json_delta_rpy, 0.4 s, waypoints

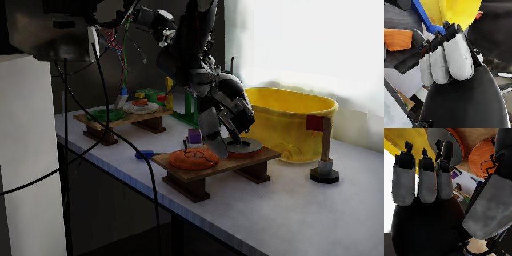R 231 -230 113, 0 1 -100, -90 -43 0, 68, tips 31 120 76, 34 28 83, 22 77 10, 38 76 -3, 52 74 -17. L 480 153 141, 14 -4 -99, -30 -95 -1, 36, tips 32 -98 74, 33 -37 77, 21 -71 12, 36 -70 -1, 51 -70 -13. Camera -400 -886 438, 60 74 -30, 78 -63 0

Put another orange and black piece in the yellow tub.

{"right": {"position": {"x": -0.1, "y": 0.1, "z": -0.3}, "grip": 0.78, "thumb": {"thumb_x": 0.1, "thumb_y": -0.8, "thumb_z": 0.0}, "index": {"index_x": 0.1, "index_y": 0.8, "index_z": -0.1}}, "left": {"position": {"x": -2.4, "y": -2.9, "z": 42.8}, "rotation": {"roll": -0.1, "pitch": 0.0, "yaw": 0.2}, "grip": 0.00}}
